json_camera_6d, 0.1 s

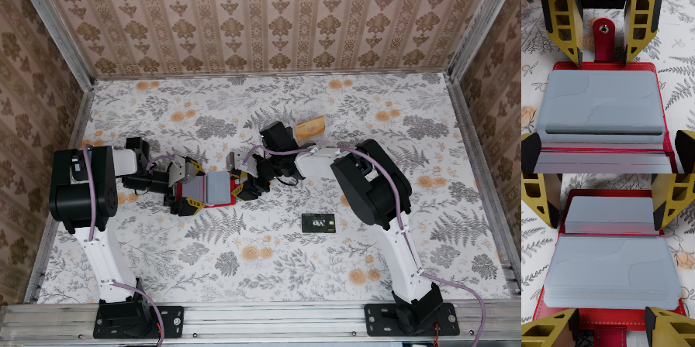R -66 28 1059, -81 36 46, -9 -86 50, 45. L -162 40 1052, 89 17 43, 9 85 -52, 93. Camera 947, -3 -50 -86
{"right": {"position": [-0.066, 0.028, 1.059], "rotation": [-0.578, -0.368, -0.728, -0.090, -0.858, 0.505], "gripper": 0.045}, "left": {"position": [-0.162, 0.040, 1.052], "rotation": [0.455, -0.501, -0.736, 0.091, 0.849, -0.521], "gripper": 0.093}}

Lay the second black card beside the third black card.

{"right": {"position": [-0.062, 0.030, 1.058], "rotation": [-0.585, -0.373, -0.720, -0.085, -0.855, 0.512], "gripper": 0.046}, "left": {"position": [-0.163, 0.038, 1.051], "rotation": [0.442, -0.491, -0.750, 0.091, 0.857, -0.507], "gripper": 0.094}}
